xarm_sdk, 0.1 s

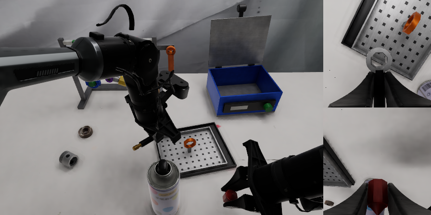R 199 -121 78, 15 54 -83, -99 3 -17, 21. L 345 23 91, 9 -9 -99, -76 -65 -1, 13. Camera 16 -12 480, 73 4 -68, 1 -100 -5
right.set_servo_cartesian([198.9, -121.3, 77.7, -168.7, 32.1, -85.4])
right.set_gripper_position(182)
left.set_servo_cartesian([344.7, 23.1, 91.4, -179.3, -7.5, -49.3])
left.set_gripper_position(109)

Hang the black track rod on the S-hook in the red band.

right.set_servo_cartesian([198.9, -121.2, 77.6, -168.7, 32.2, -85.6])
right.set_gripper_position(86)
left.set_servo_cartesian([354.6, 17.4, 97.9, -183.9, -8.7, -37.3])
left.set_gripper_position(0)
